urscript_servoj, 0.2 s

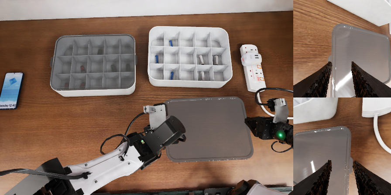R joints -44 83 38 -35 -38 -38, 245 -342 52, 52 35 -78, 6 -93 -37, 43. L joints -57 93 44 -5 -13 -59, 239 -47 52, 49 -35 -80, 0 -92 40, 43. Camera 66 24 793, 36 0 -93, -4 -100 -1
servoj([-0.7735, 1.4560, 0.6581, -0.6037, -0.6616, -0.6640]) # right
rq_move(138) # right
servoj([-0.9968, 1.6264, 0.7643, -0.0868, -0.2296, -1.0245]) # left
rq_move(139) # left

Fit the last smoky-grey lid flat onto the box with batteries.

servoj([-0.8151, 1.5115, 0.6233, -0.5775, -0.5901, -0.6413]) # right
rq_move(137) # right
servoj([-1.0047, 1.6442, 0.7241, -0.0649, -0.2616, -1.0255]) # left
rq_move(135) # left
